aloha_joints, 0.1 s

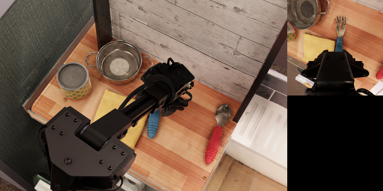R joints -4 18 19 16 59 -37, 313 8 53, -7 24 -97, 38 -89 -25, 31. Camera 26 -142 835, 35 21 -91, 53 -85 0
[-0.068, 0.321, 0.338, 0.283, 1.037, -0.651, 0.62]

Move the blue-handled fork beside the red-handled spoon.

[-0.076, 0.334, 0.338, 0.281, 1.041, -0.650, 0.63]
